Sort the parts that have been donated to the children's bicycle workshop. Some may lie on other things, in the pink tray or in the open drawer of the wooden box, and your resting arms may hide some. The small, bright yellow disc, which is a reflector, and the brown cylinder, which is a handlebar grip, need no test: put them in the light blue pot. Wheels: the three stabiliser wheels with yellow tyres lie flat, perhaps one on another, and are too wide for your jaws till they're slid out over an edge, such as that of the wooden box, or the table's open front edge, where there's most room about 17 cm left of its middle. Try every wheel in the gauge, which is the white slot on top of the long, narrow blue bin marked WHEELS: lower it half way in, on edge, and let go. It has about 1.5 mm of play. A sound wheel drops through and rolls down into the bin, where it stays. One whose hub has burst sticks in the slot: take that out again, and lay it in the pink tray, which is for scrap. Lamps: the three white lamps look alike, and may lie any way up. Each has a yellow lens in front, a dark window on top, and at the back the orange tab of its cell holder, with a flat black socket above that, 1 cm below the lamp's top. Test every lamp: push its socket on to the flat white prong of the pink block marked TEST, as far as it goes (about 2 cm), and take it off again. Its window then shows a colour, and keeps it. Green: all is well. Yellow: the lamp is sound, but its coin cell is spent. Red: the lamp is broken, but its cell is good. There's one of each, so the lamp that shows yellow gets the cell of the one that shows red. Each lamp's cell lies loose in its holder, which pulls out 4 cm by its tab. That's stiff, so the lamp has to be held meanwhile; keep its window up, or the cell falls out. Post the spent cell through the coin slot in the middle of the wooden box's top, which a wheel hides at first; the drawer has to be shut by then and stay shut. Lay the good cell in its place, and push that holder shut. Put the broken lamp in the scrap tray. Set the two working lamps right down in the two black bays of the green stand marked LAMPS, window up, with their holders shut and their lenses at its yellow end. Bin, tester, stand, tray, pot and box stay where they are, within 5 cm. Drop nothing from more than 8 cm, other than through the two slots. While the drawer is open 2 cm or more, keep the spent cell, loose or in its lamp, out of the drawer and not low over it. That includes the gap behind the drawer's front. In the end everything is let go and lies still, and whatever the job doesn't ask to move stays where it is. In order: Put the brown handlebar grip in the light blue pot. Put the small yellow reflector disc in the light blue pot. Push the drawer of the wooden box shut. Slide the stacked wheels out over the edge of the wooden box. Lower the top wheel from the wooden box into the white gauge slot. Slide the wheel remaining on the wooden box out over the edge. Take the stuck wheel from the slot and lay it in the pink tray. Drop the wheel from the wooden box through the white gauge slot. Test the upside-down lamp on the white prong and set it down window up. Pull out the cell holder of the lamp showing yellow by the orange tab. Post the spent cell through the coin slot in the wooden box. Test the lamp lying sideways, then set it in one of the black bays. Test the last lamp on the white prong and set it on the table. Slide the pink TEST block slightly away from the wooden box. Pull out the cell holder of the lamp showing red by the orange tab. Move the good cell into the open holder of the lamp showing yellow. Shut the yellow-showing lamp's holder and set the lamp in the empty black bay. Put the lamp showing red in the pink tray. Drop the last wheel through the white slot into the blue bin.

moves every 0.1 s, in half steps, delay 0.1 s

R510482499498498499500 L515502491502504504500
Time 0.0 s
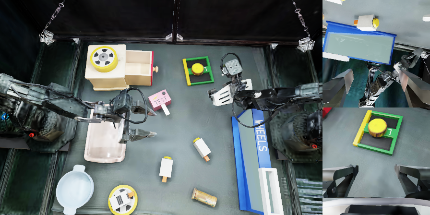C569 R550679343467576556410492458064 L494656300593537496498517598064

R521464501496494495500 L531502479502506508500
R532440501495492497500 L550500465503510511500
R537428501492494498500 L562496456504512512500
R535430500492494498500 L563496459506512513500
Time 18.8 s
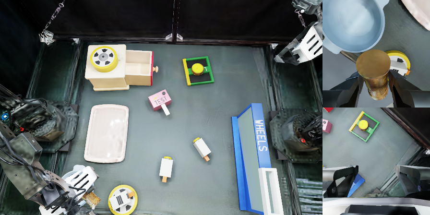C569 R584621344473591531425500434064 L442664247513598488575498566032

L428518514512508512490
L428516510512510512490
L444536508513508510490
L454556510511506509490
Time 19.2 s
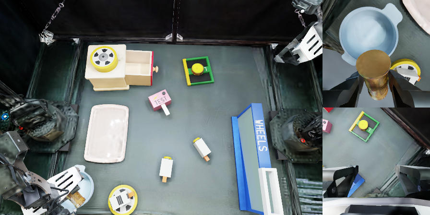C569 R584621344473591531425500434064 L432663248510599490578499562032

L470568510511504509490
L481570507510502506490
L490574508510500506490
L490576508510500506490
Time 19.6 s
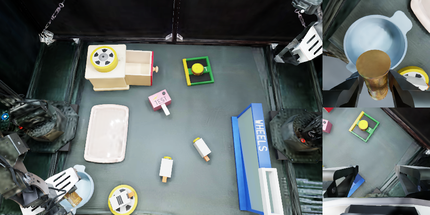C569 R584621344473591531425500434064 L429669248509599490579499561032

L491576511512502507490
L490574513512502507490
L490560513512502507490
L490554513510502506490
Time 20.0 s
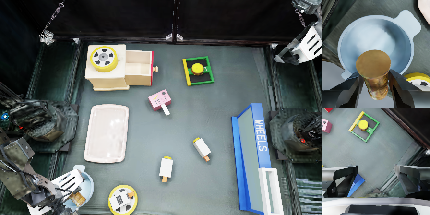C569 R584621344473591531425500434064 L429676247509599489579499562032

L489552514510502506490
L489554514512502507490
L489552514512502507490
L488544516512502507490
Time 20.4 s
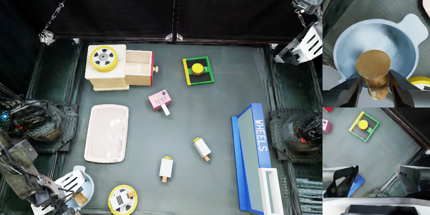C569 R584621344473591531425500434064 L429680247509599489579500561032

L488544516512502507490
L488546516512502507490
L488548516512502507490
L488542516512502507490
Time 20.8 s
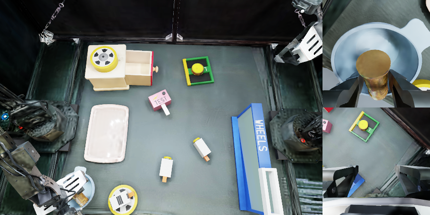C569 R584621344473591531425500434064 L429682247509599489579500561032

L487538518512502507490
L487534518512502507490
L487534518512502507490
L487532518510502506490
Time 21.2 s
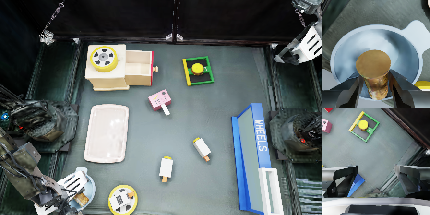C569 R584621344473591531425500434064 L429683247509599489579500561032

L487532518510502506490
L487532518512502507490
L487530518512502507490
L488530516512502507490
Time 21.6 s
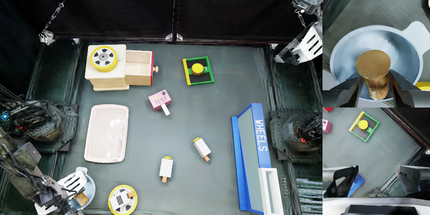C569 R584621344473591531425500434064 L429683247509599489579500561032

L488530516512502507490
L488530516510502506490
L488530516510502506490
L488530516510502506490
L488528516512502507490
L488528516512502507490
L489524514509502505490
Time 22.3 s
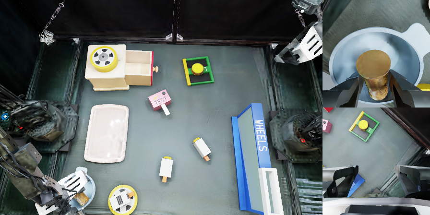C569 R584621344473591531425500434064 L428684247508599491579500561032

L491520511507502504490
L491520511507502504490
L491520511507502504490
L491520511507502504490
L491518511507502504490
L491518511509502505490
L491518511509502505490
L492518509507502504490
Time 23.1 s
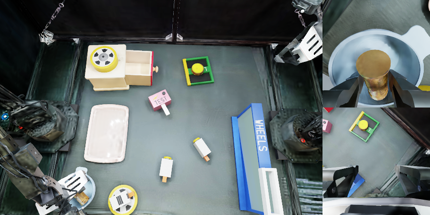C569 R584621344473591531425500434064 L428685248508599491579499561032

L492518509507502504490
L492518509507502504490
L492518509507502504514
L492518509507502504513
L492496509507502504510
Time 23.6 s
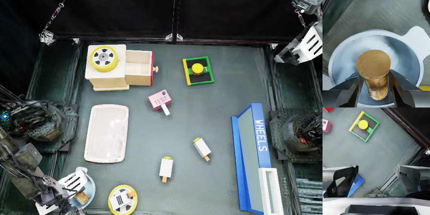C569 R584621344473591531425500434064 L428685248508599491579499561037

L492476509507502504500
L494444506
L496424502
L516428524504492498500
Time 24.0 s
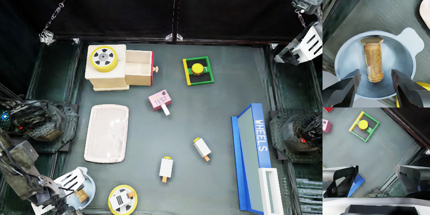C569 R584621344473591531425500434064 L428678249507600493579499561043

L537440546505482496500
L553468563504474493500
L560492567504472493500
L558504566504472493500
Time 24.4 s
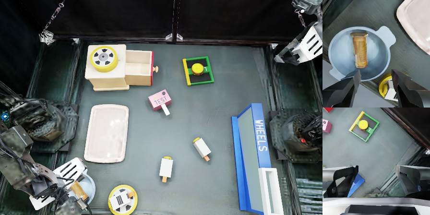C569 R584621344473591531425500434064 L434668256511599494572496569043

L537512551504480498500
L537512551504480498505
L542514558505478496505
L550516568506474494500
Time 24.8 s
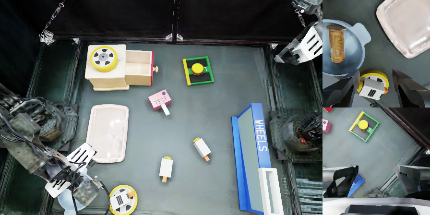C569 R584621344473591531425500434064 L443667264517598495562493578046

L537516551504482498500
L537514551504482498500
L543514557504480498500
L550516568505474496500
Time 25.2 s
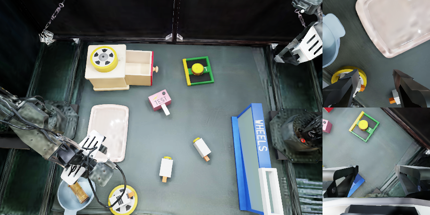C569 R584621344473591531425500434064 L451667273522598497550491586047

L536516552505482499500
L535518550504482500500
L542520554504480500500
L553520567504474498500
